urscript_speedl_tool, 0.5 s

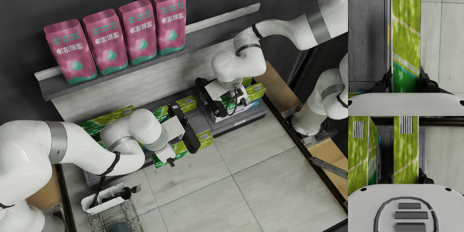R 257 909 626, 36 91 17, 43 0 -90, 39. L -11 913 393, 24 96 11, 43 -1 -90, 36. Camera 1070, 1 86 51, 100 -1 0

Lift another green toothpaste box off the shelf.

speedl(in_tool([-0.013, -0.001, 0.033, 0.00, 0.00, 0.00]), a=5) # right
rq_move(181) # right
speedl(in_tool([0.000, 0.000, 0.000, 0.00, 0.00, 0.00]), a=5) # left
rq_move(181) # left
